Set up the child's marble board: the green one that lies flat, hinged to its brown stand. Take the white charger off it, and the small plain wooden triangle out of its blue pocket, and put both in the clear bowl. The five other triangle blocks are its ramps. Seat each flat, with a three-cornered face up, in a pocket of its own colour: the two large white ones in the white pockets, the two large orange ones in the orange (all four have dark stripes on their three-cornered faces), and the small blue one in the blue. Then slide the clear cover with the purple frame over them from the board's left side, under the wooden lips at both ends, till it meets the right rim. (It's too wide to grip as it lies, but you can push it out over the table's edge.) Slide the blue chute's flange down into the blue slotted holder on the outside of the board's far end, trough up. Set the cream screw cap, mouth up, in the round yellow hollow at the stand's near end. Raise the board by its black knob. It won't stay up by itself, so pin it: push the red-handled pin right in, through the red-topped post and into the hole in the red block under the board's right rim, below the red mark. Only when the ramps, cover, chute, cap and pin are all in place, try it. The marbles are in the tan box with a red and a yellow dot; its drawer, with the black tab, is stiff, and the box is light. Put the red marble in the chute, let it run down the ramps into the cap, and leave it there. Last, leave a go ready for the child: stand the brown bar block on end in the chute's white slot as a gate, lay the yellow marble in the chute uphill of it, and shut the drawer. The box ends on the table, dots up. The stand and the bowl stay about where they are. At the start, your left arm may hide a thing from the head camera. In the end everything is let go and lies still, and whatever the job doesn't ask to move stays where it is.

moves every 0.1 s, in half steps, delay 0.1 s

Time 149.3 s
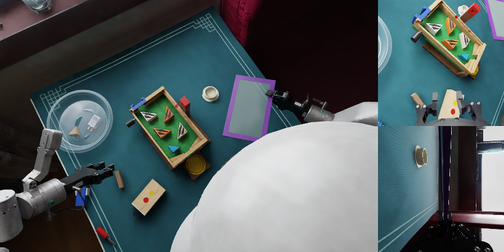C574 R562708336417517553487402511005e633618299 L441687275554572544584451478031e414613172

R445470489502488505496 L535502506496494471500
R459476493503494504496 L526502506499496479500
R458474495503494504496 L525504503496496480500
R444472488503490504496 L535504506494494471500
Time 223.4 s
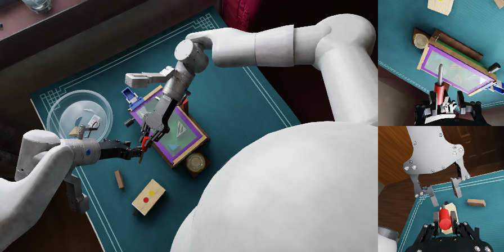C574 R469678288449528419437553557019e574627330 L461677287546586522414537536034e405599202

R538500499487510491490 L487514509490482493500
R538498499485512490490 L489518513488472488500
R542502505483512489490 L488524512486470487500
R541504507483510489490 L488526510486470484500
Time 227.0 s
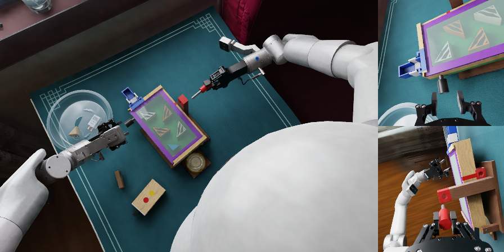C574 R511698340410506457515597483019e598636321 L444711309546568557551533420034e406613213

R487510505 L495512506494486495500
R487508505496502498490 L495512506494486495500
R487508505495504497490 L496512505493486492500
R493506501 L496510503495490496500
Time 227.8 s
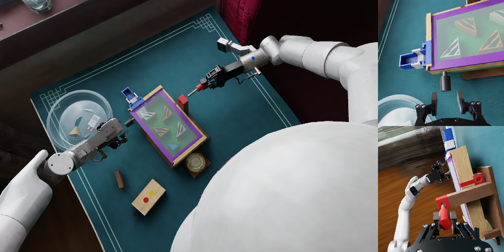C574 R508700342409507459517596479019e595637321 L442714310543569559562526426034e406615214

hold
L506512510
L513524520
L517530524
L518530527
L513522520
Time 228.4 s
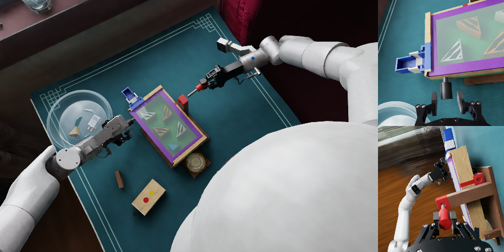C574 R508700342409507459517596479019e595638321 L445718314543569559562525426034e407618219

L508514511
L500508504
L499502502
L497500501500500500478
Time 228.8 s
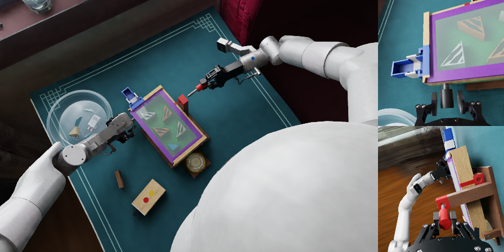C574 R508700342409507459517596479019e595638321 L447721317543569559562525426034e408620222

L500500500500500500478
L500500500500500500487
L500500500500500500492
L500500500500500500492
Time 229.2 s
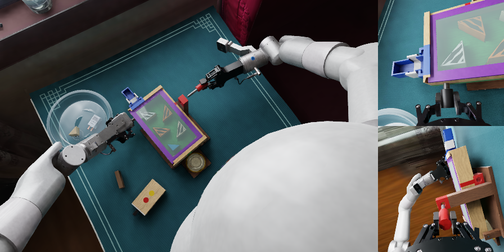C574 R508700342409507459517596479019e595638321 L447721317543569559562525426021e408620221

L500500500500500500492
L500490500505500503490
L500478500510500507490
L501466498513500511490
L504458497516502512490
L504450495520502514490
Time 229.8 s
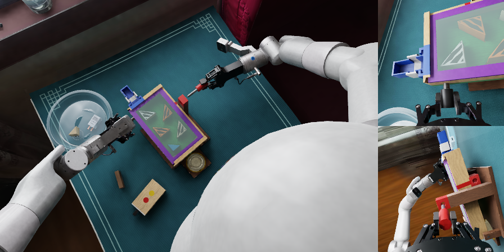C574 R508700342409507459517596479019e595638321 L447717316538567564560534428021e407618218

L505446494523500518490
L509444491524500519490
L511442487524500519490
L514442485524500519490
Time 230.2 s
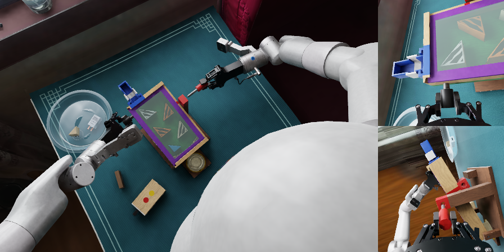C574 R508700342409507459517596479019e595638321 L448706315530560574554554435021e406614210

L515444483523500518490
L516448481523500518490
L517450479523502518490
L517456479520502514490
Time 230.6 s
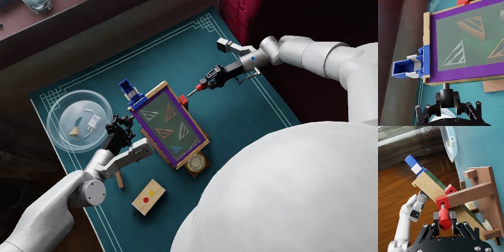C574 R508700342409507459517596479019e595638321 L451695311522550584545571446021e405612203

L516462481518500513490
L514470485514500512490
L511476487512500508490
L506486492506500505490
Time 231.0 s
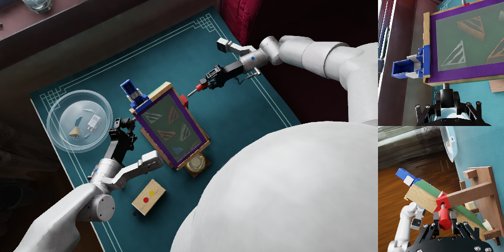C574 R508700342409507459517596479019e595638321 L454689307518542589538581454021e406611198

L503494499
hold
hold
hold
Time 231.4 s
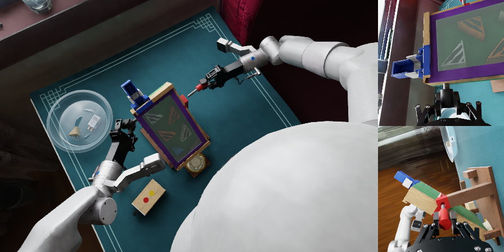C574 R508700342409507459517596479019e595638321 L455688307518541590537582456021e406611197

hold
R501498498500498500490
R497498496
R493498496
R491498496
R493496496
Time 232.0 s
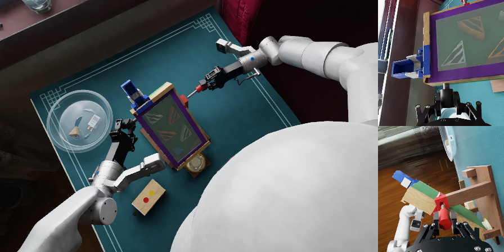C574 R508701341409507458517596479019e595638321 L455688307518541590537582456021e406611197

R493496496
R494498495
R494498495
R495498496
